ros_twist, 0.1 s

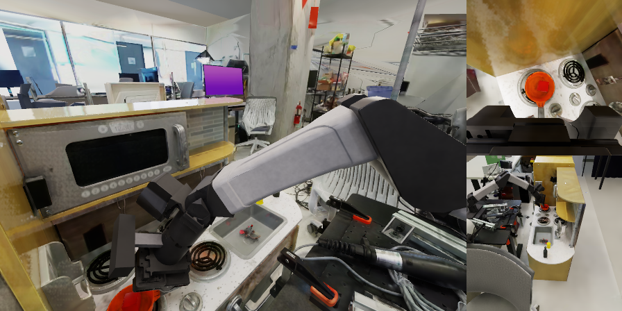R 529 306 90, 40 41 -82, 90 -33 27, 50. Camera 228 402 481, 67 -64 -36, -69 -73 2

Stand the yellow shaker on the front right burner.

twist: {linear: {x: -0.016, y: -0.107, z: 0.031}, angular: {x: 0.09, y: 0.00, z: -0.28}}
gripper: {position: 0.050}
